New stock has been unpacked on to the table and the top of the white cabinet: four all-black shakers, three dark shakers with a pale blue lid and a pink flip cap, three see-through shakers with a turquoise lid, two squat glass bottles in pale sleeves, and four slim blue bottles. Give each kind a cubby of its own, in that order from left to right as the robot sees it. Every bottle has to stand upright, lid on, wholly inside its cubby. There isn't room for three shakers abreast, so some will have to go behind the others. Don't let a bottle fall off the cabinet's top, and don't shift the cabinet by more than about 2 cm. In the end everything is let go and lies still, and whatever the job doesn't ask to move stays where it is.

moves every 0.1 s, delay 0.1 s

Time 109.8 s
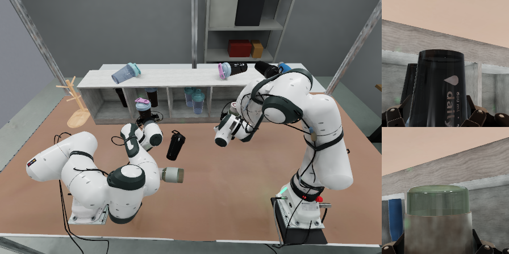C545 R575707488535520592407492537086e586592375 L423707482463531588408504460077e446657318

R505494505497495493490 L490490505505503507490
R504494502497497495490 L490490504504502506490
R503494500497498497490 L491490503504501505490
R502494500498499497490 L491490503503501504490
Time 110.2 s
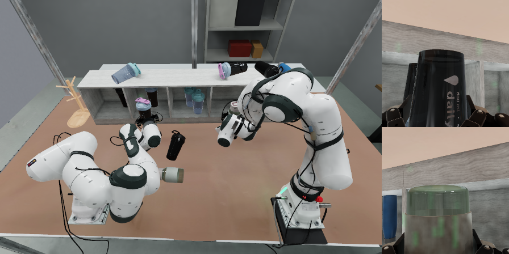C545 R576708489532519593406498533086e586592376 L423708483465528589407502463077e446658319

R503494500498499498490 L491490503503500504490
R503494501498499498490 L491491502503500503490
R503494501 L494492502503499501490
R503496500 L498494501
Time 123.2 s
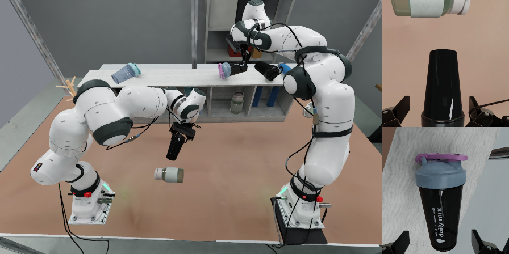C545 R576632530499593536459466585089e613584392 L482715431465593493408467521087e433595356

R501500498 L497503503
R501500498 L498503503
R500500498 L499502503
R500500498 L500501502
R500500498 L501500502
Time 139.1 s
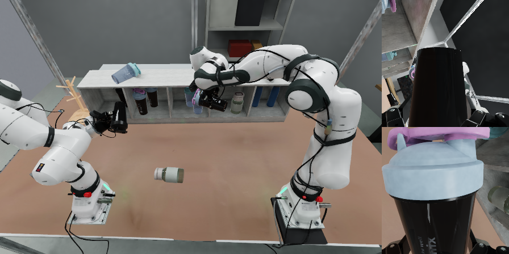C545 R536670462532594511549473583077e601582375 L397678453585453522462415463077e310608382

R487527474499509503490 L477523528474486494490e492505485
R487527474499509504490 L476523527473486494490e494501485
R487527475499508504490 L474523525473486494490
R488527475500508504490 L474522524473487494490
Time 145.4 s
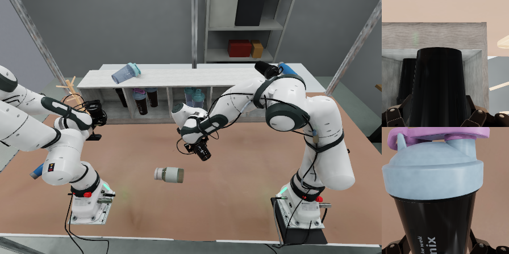C545 R517723419536593504583466545077e582593368 L343704483497524597400499497077e332582367

R499512501 L499501540
R499513501 L497503544
R499513500 L495505546
R499513500 L494506550e459536517
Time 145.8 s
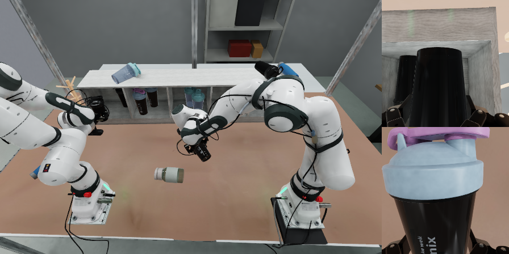C545 R517725419536593505583466545077e581594368 L344703493498524597400498499077e331584373

R498513500 L494507551e459538519
R498513499 L493508551
R498513499 L492509551
R498513499 L492510552
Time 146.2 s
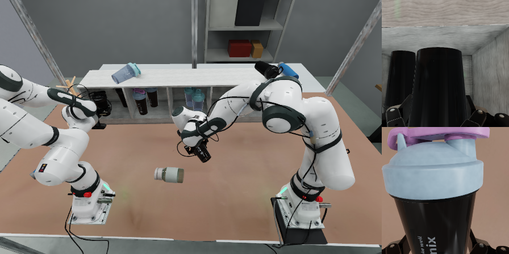C545 R517728419536593505583466545077e580596368 L344703507498524597400498499077e325591379

R498513499 L492509551
R498513499 L492509553
R497513499 L491508552
R497513499 L490508549
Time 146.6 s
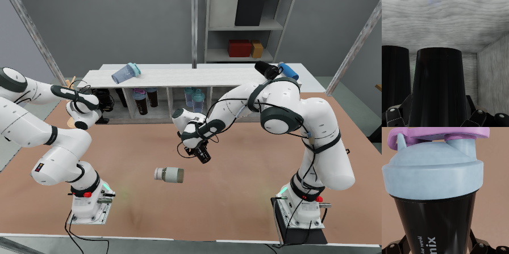C545 R517730419536593505582466545077e579597368 L344703521498524597400499499077e321597387

R497511499 L490508538
R497510499 L490510533
R497509499 L489511528
R497509499 L489510526
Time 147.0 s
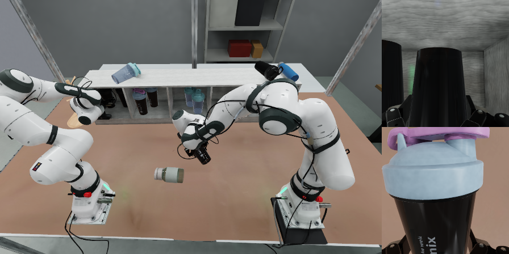C545 R517733419536593506582466545077e578598368 L344704531499524597400499499077e320603393

R497509499 L489510523
R497508499 L490508520
R497509500 L490509517
R497510500 L490510514
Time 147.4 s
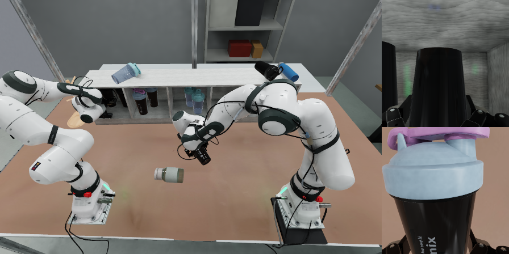C545 R517734419536593506582465545077e577598368 L344706537499524597400500499077e320606397

R497509500 L490509512
R497510500 L490510509
R497510500 L490511507
R496509500 L490511506
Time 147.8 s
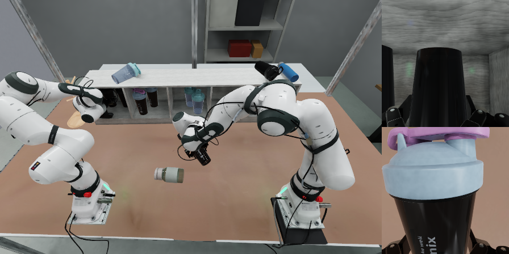C545 R517735419536593506582465545077e577599368 L344708538499524597400500499077e319608399

R496508500 L491508506
R496506500 L491505507
R496505500 L491503507
R496505500 L491502506
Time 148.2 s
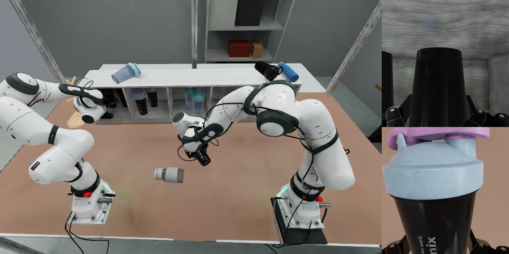C545 R517736419536593506582465545077e576600369 L344709538499525597400500498077e319610399

R496504500 L491502506
R497503501 L492502505
R498502501 L495502504
R499501501 L498502502
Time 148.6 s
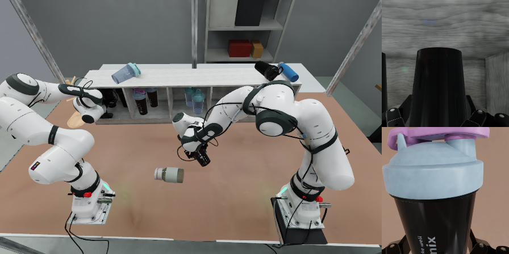C545 R517737419536593504583466545077e576600369 L342709540497524597400500497077e318611399

L500502500
L502502498
L502502498
L502502498
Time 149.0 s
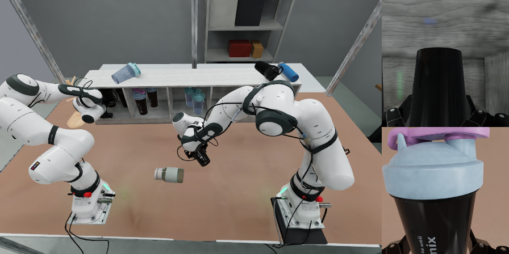C545 R516737419535593504583466544077e576600369 L341709540497523597400500497077e318612400

L501502498
L501502498
L501502498
L501502498
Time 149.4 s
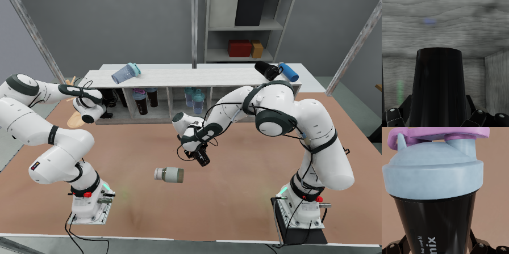C545 R516737419536593504583466544077e576600369 L341709540498523597400499498077e318612400

L501502498
R500501500500500500514 L501502498499500500514
R500501500500500500512 L501502498499500500510
R500501500500500500512 L501502498499500500510
R500501500500500500509 L500501498500500500507
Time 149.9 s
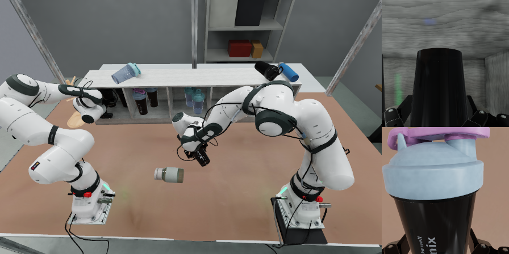C545 R516737419536593504583466545085e576601369 L342710540498524597400499498084e318612400

L498496500
R501497499 L497493501
R501496498 L497492502
R501496499 L498492502
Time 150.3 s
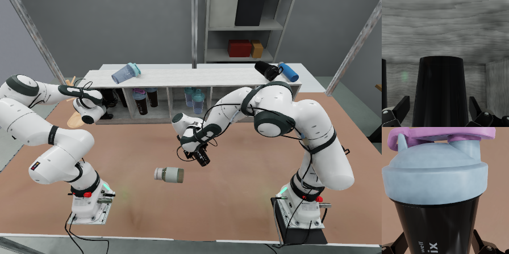C545 R516738419536593504583466545089e575602370 L342712539498525597400500498087e317613400

R502496499 L499493502
R502496499 L500494501
R502496499 L500495500
R499490498 L501496487
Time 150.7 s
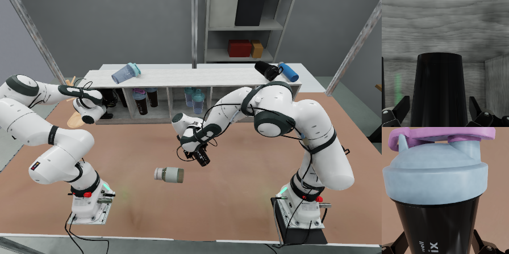C545 R516738419536593504583466545089e575601370 L342711540498524597400500498087e317612399

R497484498 L501497475
R495478497 L502497460
R495474496 L503496448
R496477496 L503496450
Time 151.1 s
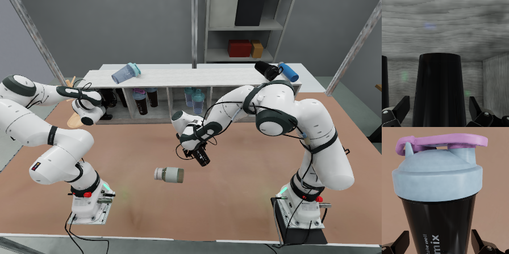C545 R514734419534594504583467545089e576600369 L341710536498523597400500498087e316611396

R495477496 L504494448
R494478496 L504492447
R493477496 L505491444
R495482497 L504493454
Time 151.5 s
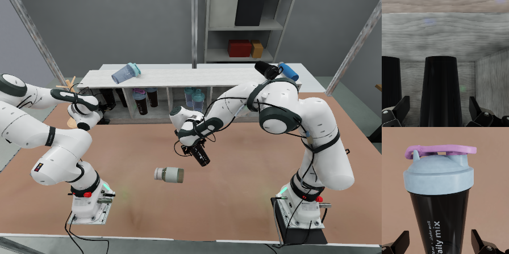C545 R512727419534594503584468545089e578597369 L341709523498523597400499498087e315606388

R496483497501498498500 L504493453e512471472
R496485497500497498500 L504493451e514471471
R496484497499495498500 L504493447
R497487497499495498500 L503495455499499497500
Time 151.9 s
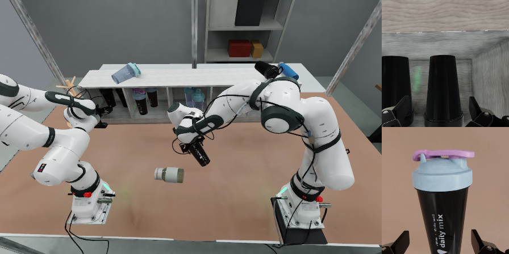C545 R510723418533594503583469546089e579596369 L342707511498522597400497498087e315600380

R496489496498494498500 L502496452498500498500
R495491494497492498500 L504496451498501499500
R494492493497491498500 L504495447499501500500
R490492490496489499500 L499498443498505505500e533465472
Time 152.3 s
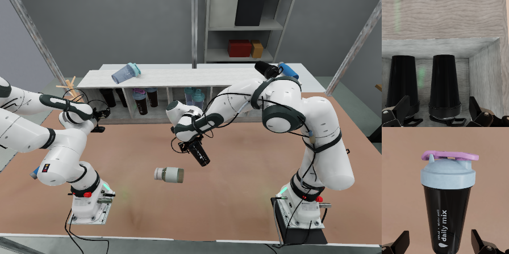C545 R508719417533594503581470551089e580596368 L343705499498522598400497499087e317595371

R488493488495488500500 L494501441496509510500e538464473
R490494490496490500500 L492504452495508509500
R490495489496491499500 L486509454492507509500
R490496489496491499500 L485513455490508508500
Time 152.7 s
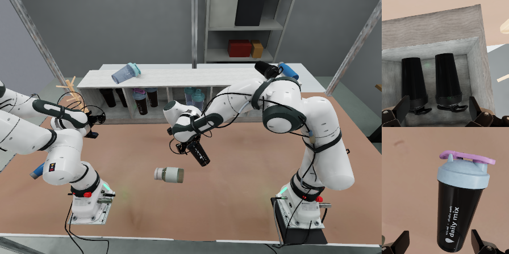C545 R504718414531595503575474561089e580596368 L340703486504521598401486507087e323588362

R489497488496491500500 L482516453487509508500
R492499491497494499500 L485515462489506505500
R491500490497494499500 L483517461487505504500e538478500
R490500489496493500500 L482519460485505504500
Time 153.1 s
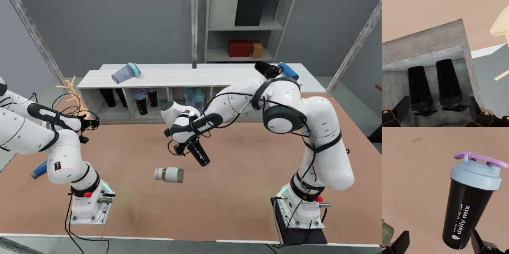C545 R501716411530595502570477568089e579596368 L335704476510527596404477517087e331582357

R487500488496491500500 L478521456483505504500
R489501490497493500500 L480519462485503503500
R488502490497493500500 L478520461484502502500
R487503489497492500500 L478521459482502502500e536485511
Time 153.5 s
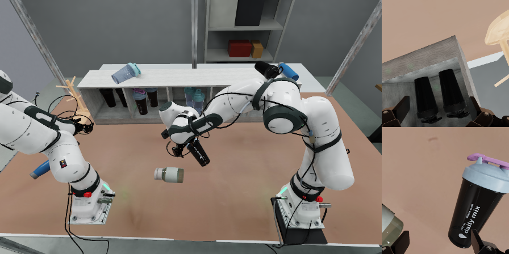C545 R497715407528596502565480573089e579596367 L329706466514537592407473525087e339578355

R485504487496491500500 L474522455480502503500
R488505490497493499500 L478519462483500502500
R487505490497493499500 L477519460482499501500
R486506490497492499500 L478520458481499501500
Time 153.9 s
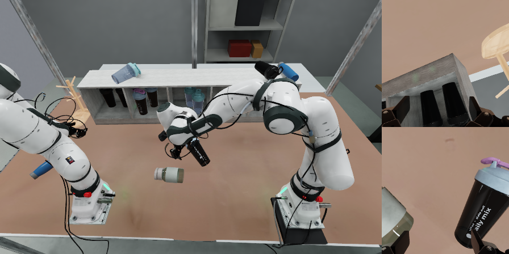C545 R494715403526597501559483579089e579596367 L322709457516550585410472533087e346575355

R483506488496491500500 L474519455480499501500
R487506490497493499500 L479515465485497500500
R486506490497493499500 L479512466485496500500
R486506489497492500500 L479511464484497500500
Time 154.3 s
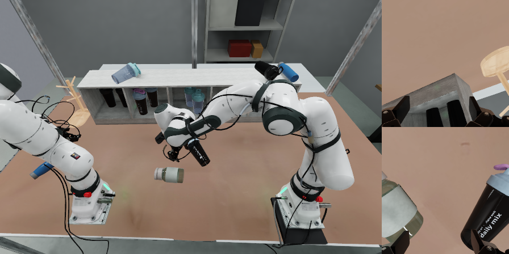C545 R490714400524597500553486584089e578597367 L315713446516563576412473540087e349574352

R484506487497491500500 L476510459482497501500
R482505485497490500500 L474508457482496501500
R481505485496490500500 L473507455482495501500
R481506486496490500500 L475506456482494502500
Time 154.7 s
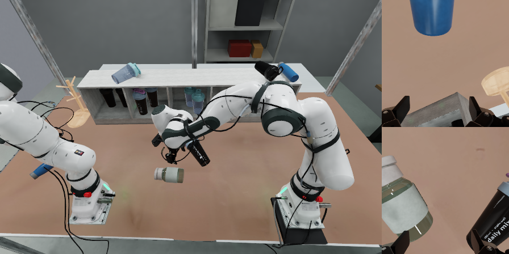C545 R486714396522598500546490588089e577598366 L308716435514576563415477547087e352573350

R481506486496490500500 L475505455482494502500
R481506486497490500500 L476505455481494503500
R482506486497490499500 L476505456482494503500
R482506485497489499500 L475506456481494503500
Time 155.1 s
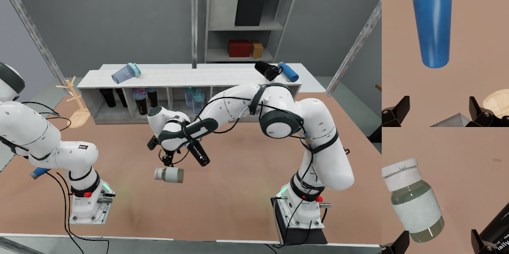C545 R481713391520598499536494593089e575600366 L299716423511587548416482551087e357572348

R482506486497489499500 L475506456480494503500
R482506487497490499500 L478507459481494502500
R484506489498490499500 L480508463482494502500
R486507490498491498500 L483508469483494501500
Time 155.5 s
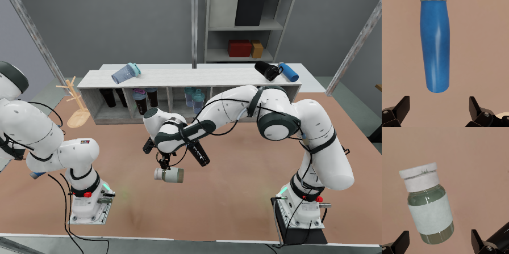C545 R476713387519598498526497596089e574602365 L292715411505594533417486554087e360571348

R488507492498492498500 L485507474485495500500
R490508494499493498500 L487506479487495500500
R491508496499494498500 L488506483489495499500
R494508497500496498500 L491505487491494499500
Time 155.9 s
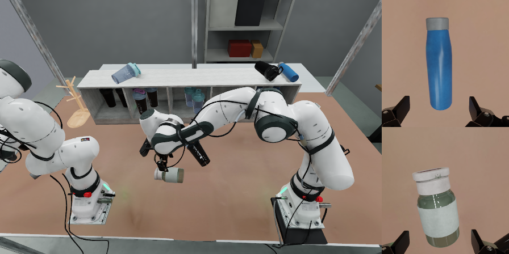C545 R473713384518598497519499598089e572604365 L288716404502598521417490555087e362571349

R494507498500495498500 L492506488490494499500
R495507498500494497500 L492505489489495499500
R495507498500493497500 L491505488487495500500
R494508498500493497500 L490505488486495500500
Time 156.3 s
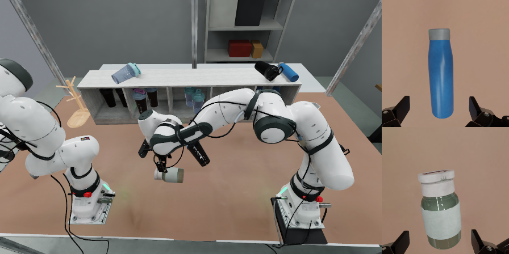C545 R472713383518598497515501599089e571606365 L286716401501599513418493556087e362571351

R494509498501493497500 L491506489487494500500
R496509500501495497500 L493506491491494500500
R497509502502496498500e493512504 L494506493494494499500
R498508503502497498500 L496505494496494499500
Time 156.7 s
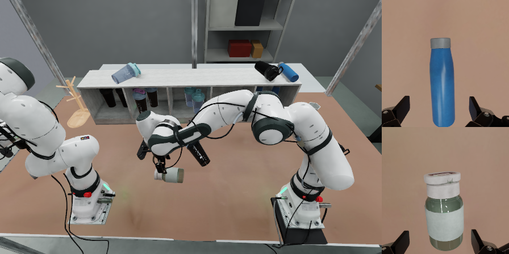C545 R470713381519598496510502599089e570607365 L285716399499600504418497557087e361571354

R499507504502498498500 L496505495496494499500
R499507506503499498500 L497504496497494499500
R499506505502499498500 L497504496497495499500
R499505502 L497504497497496499500
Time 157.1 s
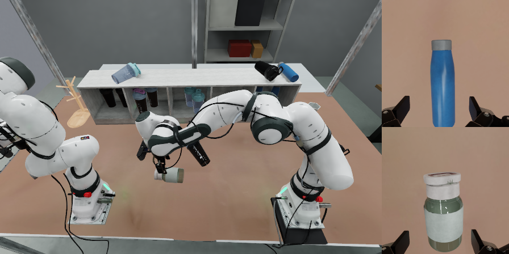C545 R470714382520598497508501600089e569608366 L285716398500600502417498555087e361571354

R499503500 L497503498498497499500
L498502500
hold
R501498500 L501500502
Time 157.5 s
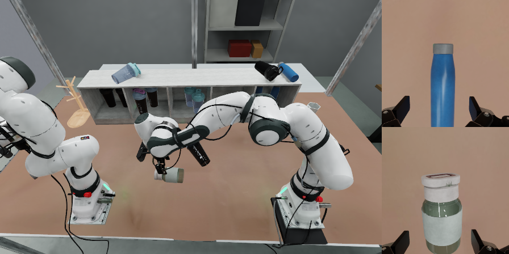C545 R470715382521598498507501600089e568610366 L283717397500600500415500553087e360571356

R502498500 L502499502
R502499500 L503499503
R502499499 L502499502
R502499499 L502499502
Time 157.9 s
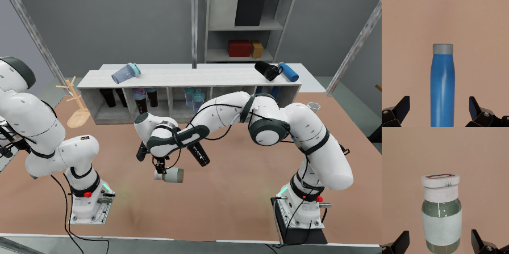C545 R470715382521598498507500600089e568610366 L283718398500600499415501553087e359571357

R502499499 L502499501
R502499500
R502499500
R505511499 L502514502501500500491
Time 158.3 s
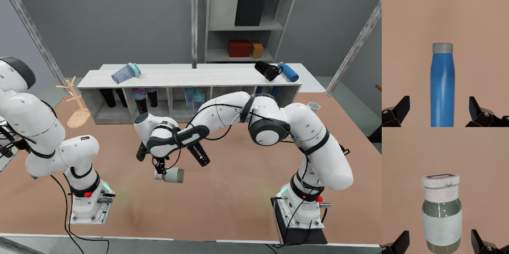C545 R470715382521598498508500600089e568610366 L283718398500600499415501553087e359571357

R507523499 L503528504501500500491
R508528498 L503535504501501501491
R506536499 L501542500
R505538499 L498542497499503502500
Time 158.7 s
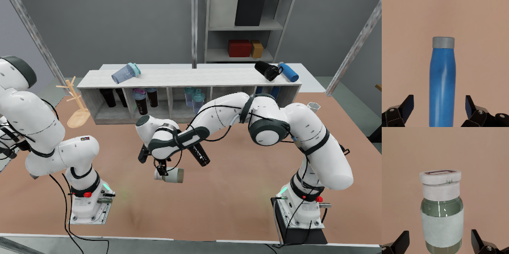C545 R472719381522597498508501600089e568610366 L285722400501600502414500551078e357572361

R503537500 L497538495499503502500
R501527501 L496528495498503502500
R500523501 L495523496498503502500
R499519501 L494519498499503502500
